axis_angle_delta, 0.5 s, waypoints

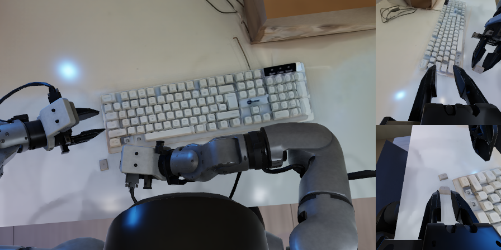R 155 125 26, 7 79 -61, 99 -11 -3, 21. L 241 177 65, 26 -77 -58, -95 -32 1, 32. Camera 105 7 689, 19 -1 -98, -7 -100 0

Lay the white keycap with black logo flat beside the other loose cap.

right position: 0.2 1.0 -1.5; rotation: 0.91 -0.42 -0.04 3.5; gripper: 1.1
left position: 0.0 0.0 0.0; gripper: 3.3
